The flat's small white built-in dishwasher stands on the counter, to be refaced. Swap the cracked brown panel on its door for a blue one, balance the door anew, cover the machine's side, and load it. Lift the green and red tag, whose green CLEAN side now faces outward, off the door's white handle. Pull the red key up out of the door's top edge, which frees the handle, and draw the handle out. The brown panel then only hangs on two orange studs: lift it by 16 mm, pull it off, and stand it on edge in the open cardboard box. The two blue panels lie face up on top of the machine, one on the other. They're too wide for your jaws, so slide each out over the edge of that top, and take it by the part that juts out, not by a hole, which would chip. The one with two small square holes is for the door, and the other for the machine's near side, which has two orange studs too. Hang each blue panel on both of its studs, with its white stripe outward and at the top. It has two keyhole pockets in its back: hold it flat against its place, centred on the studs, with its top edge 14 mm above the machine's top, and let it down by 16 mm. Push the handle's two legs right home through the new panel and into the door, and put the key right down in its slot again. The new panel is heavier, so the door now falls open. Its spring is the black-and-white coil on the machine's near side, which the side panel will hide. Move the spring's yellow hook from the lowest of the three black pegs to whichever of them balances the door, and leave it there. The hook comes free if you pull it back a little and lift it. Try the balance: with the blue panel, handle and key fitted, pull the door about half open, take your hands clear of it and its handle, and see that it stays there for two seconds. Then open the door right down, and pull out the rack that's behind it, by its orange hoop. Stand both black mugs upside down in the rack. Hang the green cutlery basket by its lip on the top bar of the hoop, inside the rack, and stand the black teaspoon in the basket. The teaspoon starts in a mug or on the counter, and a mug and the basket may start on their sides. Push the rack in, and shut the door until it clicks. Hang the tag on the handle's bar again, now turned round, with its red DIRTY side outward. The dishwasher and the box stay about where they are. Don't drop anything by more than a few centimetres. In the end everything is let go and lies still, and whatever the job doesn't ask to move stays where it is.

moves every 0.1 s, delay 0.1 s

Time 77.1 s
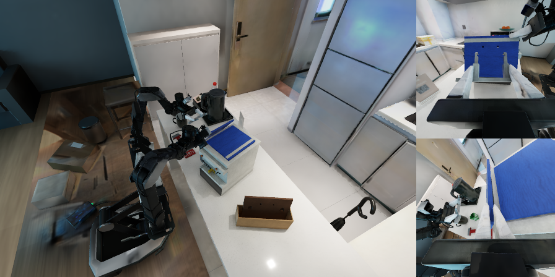C545 R500686448559531574555552435010 L485692492572495431431501428076

R487503518487499486491
R488504518488499486491
R492500512494499492491
R493499511495500493491
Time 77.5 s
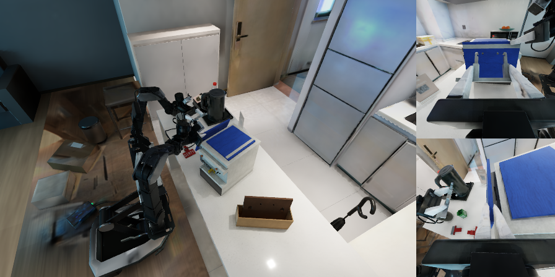C545 R495690453564535569563528427010 L485692492572495431431501428076

R495497509493501491491
R493499511493499492491
R496498508497499495491
R499498505499500496491
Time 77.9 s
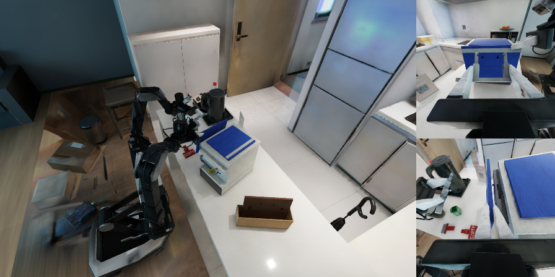C545 R492692456567537565565514425010 L485692492572495431431501428076

R500498503498501495491
R500501503497501494491
R500503503497500495491
R500503503497500495491
